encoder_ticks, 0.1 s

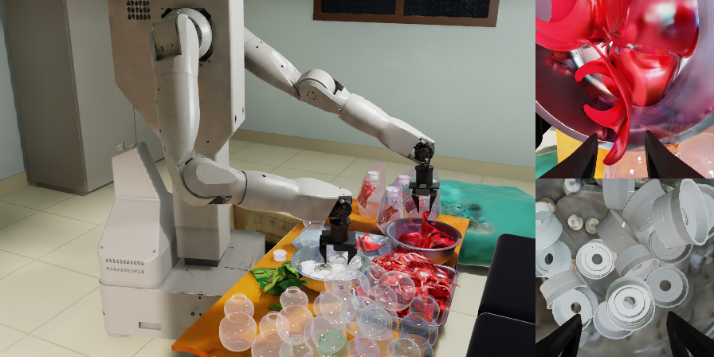R joints -16 -38 43 84 31 -20 68, 482 -206 95, -3 21 -98, 100 7 -1, 66. L joints 57 -1 -33 -6 -59 -6 57, 771 134 143, 8 -9 -99, -98 16 -9, 37. Torso joints -549. Base. Camera 525 -1786 935, -15 93 -34, 99 16 0
1870,1619,2532,3001,2400,1824,2823,66,2695,2038,1676,1976,1382,1983,2695,37,-549,0,0,2048

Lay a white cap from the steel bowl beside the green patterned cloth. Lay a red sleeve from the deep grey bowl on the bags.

1869,1619,2532,3011,2400,1817,2829,66,2695,2038,1676,1977,1382,1983,2697,39,-568,0,0,2048
